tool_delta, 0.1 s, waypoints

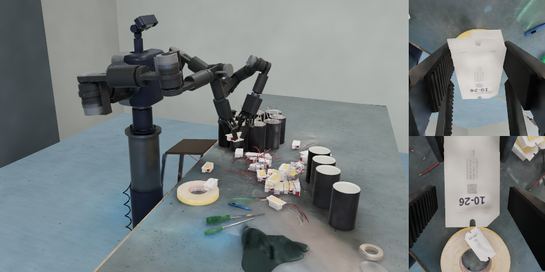R 126 628 1718, 28 95 16, 50 0 -87, 61. L 166 628 1742, -37 91 -21, 50 0 -86, 42. Camera 885, 0 34 94, 100 0 0

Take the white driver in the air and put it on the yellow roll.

R500503501499499501501 L500500501501500500494
